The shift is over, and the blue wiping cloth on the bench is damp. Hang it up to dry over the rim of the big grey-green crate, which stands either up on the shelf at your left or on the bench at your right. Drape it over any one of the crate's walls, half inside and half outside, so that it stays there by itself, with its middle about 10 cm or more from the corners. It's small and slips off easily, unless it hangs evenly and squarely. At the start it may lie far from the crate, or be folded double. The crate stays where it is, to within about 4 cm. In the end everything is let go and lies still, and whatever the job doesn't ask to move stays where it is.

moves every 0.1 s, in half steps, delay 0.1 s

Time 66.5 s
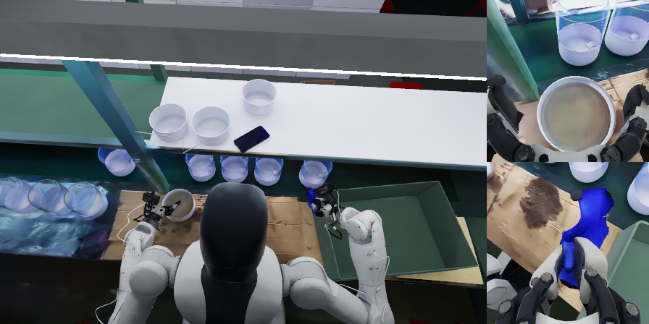C561 R575768349453567558585517549010e611762246 L411797372531524592595497469121e399772236

hold
hold
hold
hold
hold
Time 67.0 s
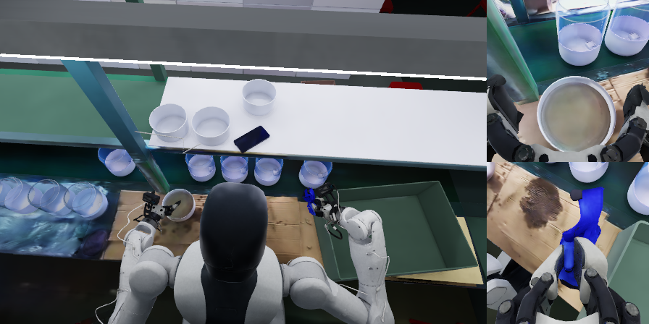C561 R575768349453567558585517549010e611762246 L411797372531524592595497469121e399772236

hold
hold
hold
hold
hold
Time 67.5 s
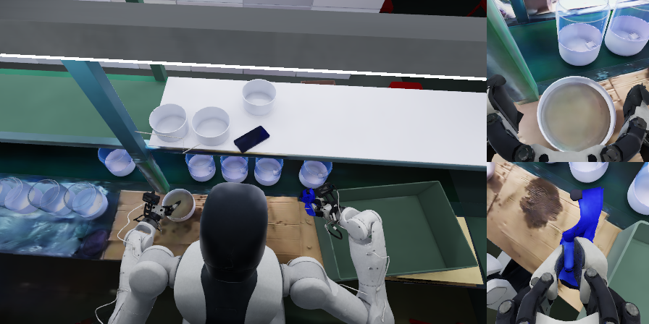C561 R575768349453567558585517549010e611762246 L411797372531524592595497469121e399772236

hold
hold
hold
hold
hold
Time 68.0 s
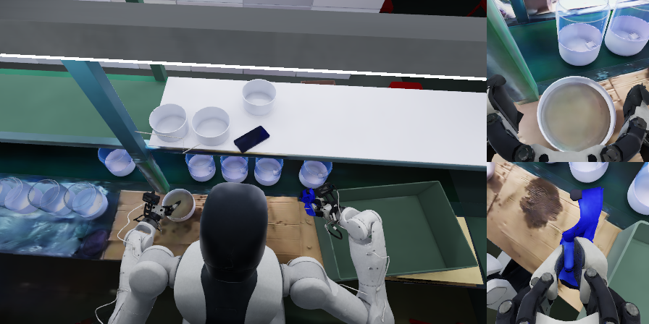C561 R575768349453567558585517549010e611762246 L411797372531524592595497469121e399772236

hold
hold
hold
hold
hold
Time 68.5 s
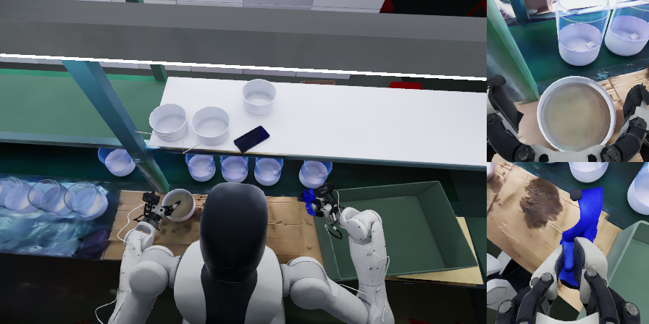C561 R575768349454567558585517549010e611762246 L411797372531524592595497469121e399772236

hold
hold
hold
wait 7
R528494501500508498491
R559488503500518498491
